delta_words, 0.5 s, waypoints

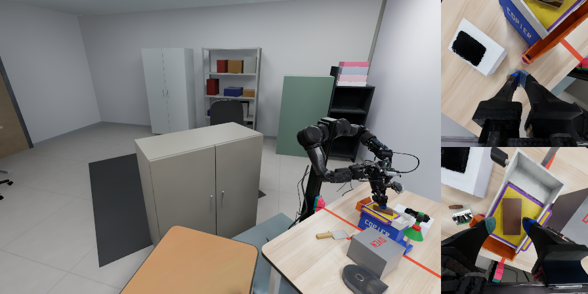R 822 676 856, 36 90 -23, -55 1 -84, 50. L 912 669 992, -13 88 -46, -95 1 30, 0. Camera 843, 0 39 92, 100 0 0

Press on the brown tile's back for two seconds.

R left 64 up 15 near 7 tipnear 4 tipright 5 open 1 L left 22 up 6 near 33 tipaway 2 cw 5 tipright 1
